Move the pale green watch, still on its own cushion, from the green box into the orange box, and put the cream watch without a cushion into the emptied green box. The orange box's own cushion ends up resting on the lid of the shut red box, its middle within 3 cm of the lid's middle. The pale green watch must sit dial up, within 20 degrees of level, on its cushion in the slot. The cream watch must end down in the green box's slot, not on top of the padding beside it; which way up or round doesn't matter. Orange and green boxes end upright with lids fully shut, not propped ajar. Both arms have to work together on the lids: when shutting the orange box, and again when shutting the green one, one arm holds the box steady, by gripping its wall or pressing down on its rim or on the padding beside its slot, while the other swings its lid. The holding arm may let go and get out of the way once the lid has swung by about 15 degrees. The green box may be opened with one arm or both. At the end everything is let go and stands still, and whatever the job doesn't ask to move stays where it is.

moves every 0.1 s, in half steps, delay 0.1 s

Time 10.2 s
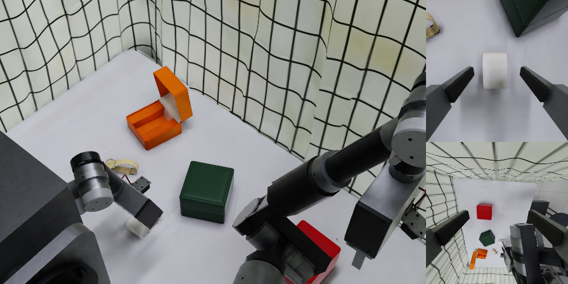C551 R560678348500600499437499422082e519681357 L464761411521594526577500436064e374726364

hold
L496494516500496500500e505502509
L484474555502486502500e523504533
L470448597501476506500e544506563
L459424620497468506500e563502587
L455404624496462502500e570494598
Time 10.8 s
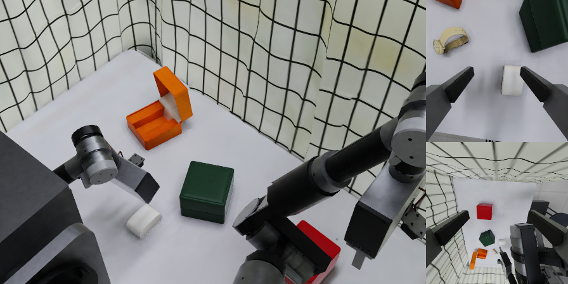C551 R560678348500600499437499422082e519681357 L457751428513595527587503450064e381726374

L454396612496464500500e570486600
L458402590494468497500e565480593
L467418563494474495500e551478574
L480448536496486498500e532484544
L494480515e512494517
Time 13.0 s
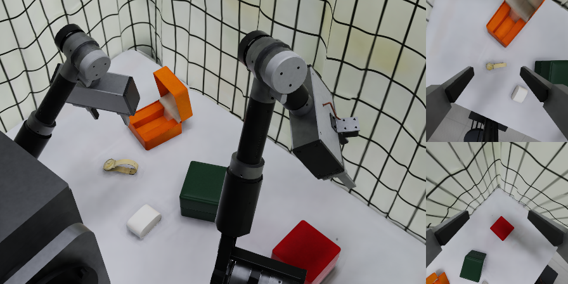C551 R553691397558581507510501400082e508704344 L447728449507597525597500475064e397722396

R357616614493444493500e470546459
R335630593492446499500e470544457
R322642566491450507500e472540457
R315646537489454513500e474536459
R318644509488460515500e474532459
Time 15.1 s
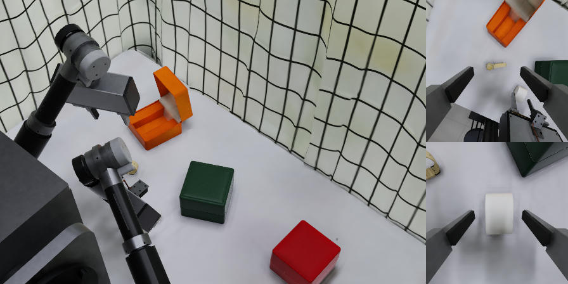C551 R463766411521594527578500437066e494723322 L447728449507597525597500475064e397722396

R500522498
R500520500
R500516498
R500508498500500500460
R500502500500500500460
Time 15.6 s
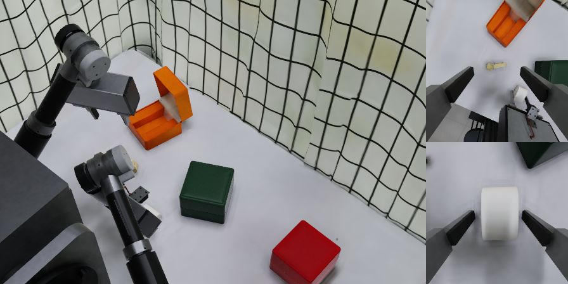C551 R463770411521594527578500437039e494724320 L447728449507597525597500475064e397722396

R500500500500500500484
R500500500500500500492
R500500500500500500493
R500502500500500500493
R500490500
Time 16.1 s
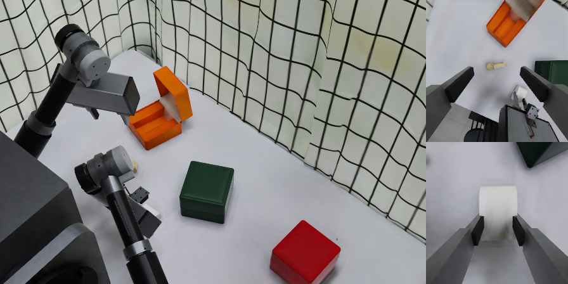C551 R463770411521594527578500437031e494724320 L447728449507597525597500475064e397722396

R500478500
R500476502
R500476500
R500476500
R500476502
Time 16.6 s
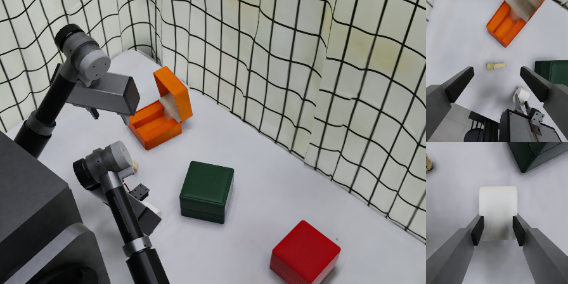C551 R463765410522594526577500436031e494723321 L447728449507597525597500475064e397722396

R500476502
R500474502
R500474502
R500476502
R500476500
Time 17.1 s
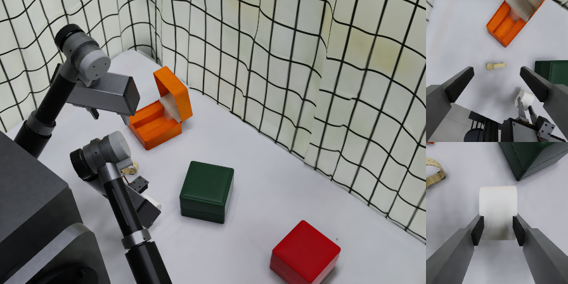C551 R464758411522594526577500436031e494722324 L447728449507597525597500475064e397722396

R500476500
R500476502
R500476502e514488520
R498486502e514492516
R502496502
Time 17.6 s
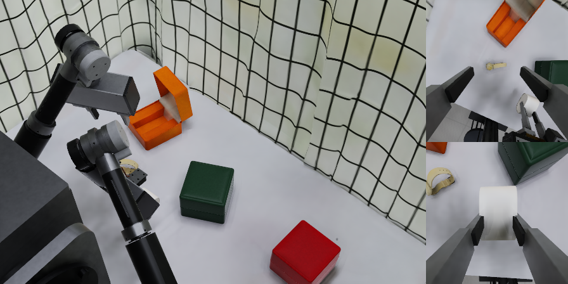C551 R463752411522594527577500437031e495720326 L447728449507597525597500475064e397722396

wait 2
R504496502e500500500
R519486508502500504490e499504494
R541474512503500506490e497508488
R565466513503504506490e496510481
R589462511505506507490e494512479
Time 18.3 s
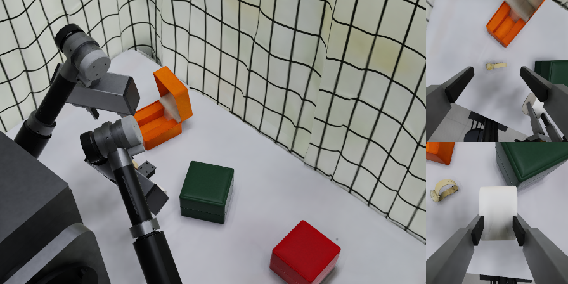C551 R471747413519594529577504436031e495721325 L447728449507597525597500475064e397722396

R614464504506508505490e495514473
R638470488504512502490e495514471
R654478472502516502490e495514469
R664488453500518500490e497514468
R664496435498518498490e499514468
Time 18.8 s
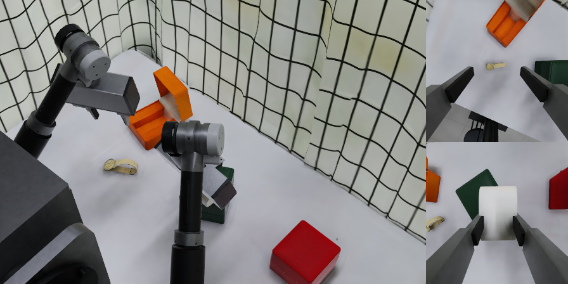C551 R510739409521593530570507429031e494724318 L447728449507597525597500475064e397722396

R655504420496518498490e499512470
R638510414494516497490e501510472
R611512417492514497490e500508478
R579510434494512497490e500506484
R544506460496506500490e501504490
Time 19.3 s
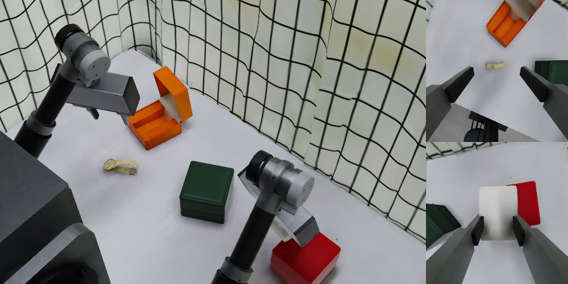C551 R544740388527594521559501419031e494727312 L447728449507597525597500475064e397722396

R516504484e500500498
R504500496
hold
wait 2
R506510499
R512520497
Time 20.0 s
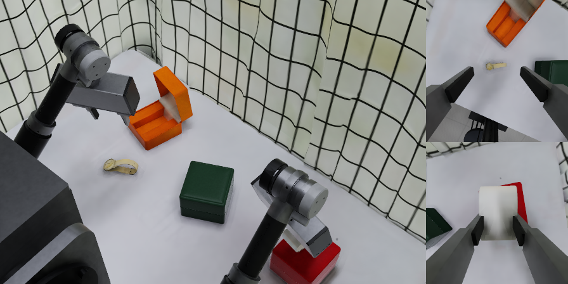C551 R547741386528594520558500419031e495728310 L447728449507597525597500475064e397722396

R515524495
R515524495e535510475
R513524495e537510474
R515524495
R504522498
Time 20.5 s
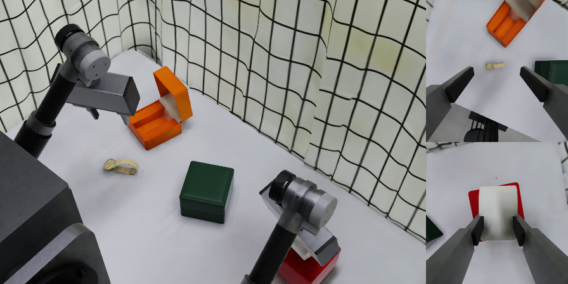C551 R550747385528594520559500419031e499729305 L447728449507597525597500475064e397722396

R500518498
R500510498500500500524
R500504500500502500524e511502493
R500500500500502500506e513502495
hold
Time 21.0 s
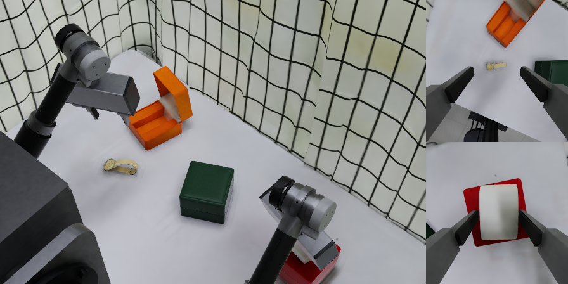C551 R550750385528594520558500419054e499730303 L447728449507597525597500475064e397722396

hold
hold
R500488500
R498476500
R500484502
R500484502
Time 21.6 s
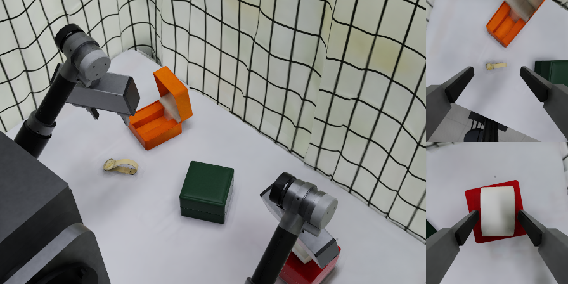C551 R550747385528594520558500418054e501730305 L447728449507597525597500475064e397722396

R500476500e521496508
R500472502e525496509
R500472500
R494474501
R489476505
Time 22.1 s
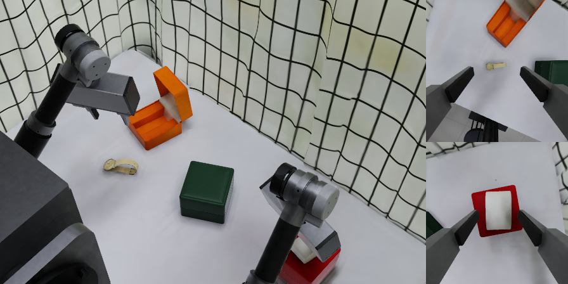C551 R549741385528594520558500419054e504728308 L447728449507597525597500475064e397722396

R485478507
R481478508
R489488505e514498505
R498496502e514500497
hold
